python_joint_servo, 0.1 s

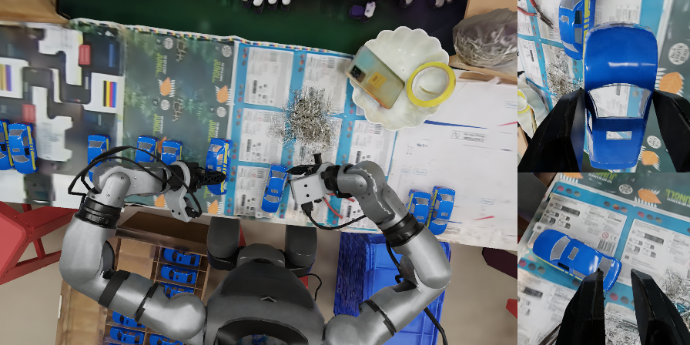R joints -64 -58 64 -3 34 7 59, 237 -35 114, -20 67 -71, 94 34 7, 19. L joints -71 84 -73 7 35 -69 -10, 220 136 114, -3 -62 -79, -4 79 -61, 48. Camera 363 53 804, -18 -2 -98, 12 -99 0
right.servo_j([-1.114, -1.007, 1.117, -0.060, 0.594, 0.115, 1.030])
right.gripper.move(0.019)
left.servo_j([-1.236, 1.465, -1.271, 0.119, 0.605, -1.203, -0.172])
left.gripper.move(0.048)

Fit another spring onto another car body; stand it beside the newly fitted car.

right.servo_j([-1.184, -1.002, 1.165, -0.121, 0.513, 0.219, 1.024])
right.gripper.move(0.020)
left.servo_j([-1.269, 1.500, -1.314, 0.039, 0.536, -1.152, -0.342])
left.gripper.move(0.003)
